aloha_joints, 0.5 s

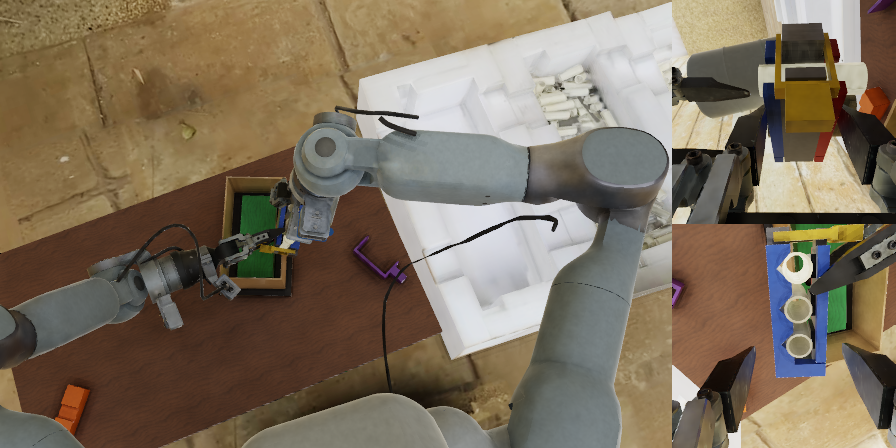R joints 23 53 -63 103 -10 -1 -72, 470 -46 381, 17 17 -97, 38 90 22, 58. L joints 155 57 -58 -81 30 -7 -59, 450 -3 331, 13 -98 -17, 16 19 -97, 44. Camera 98 -5 1447, 29 -9 -95, -29 -96 0
[2.709, 0.996, -1.017, -1.415, 0.525, -0.122, -1.034, 0.43, 0.402, 0.918, -1.099, 1.806, -0.175, -0.015, -1.256, 0.58]

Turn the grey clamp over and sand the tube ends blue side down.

[2.696, 1.014, -0.995, -1.416, 0.505, -0.112, -1.053, 0.00, 0.431, 0.930, -1.156, 1.796, -0.161, -0.025, -1.213, 0.56]
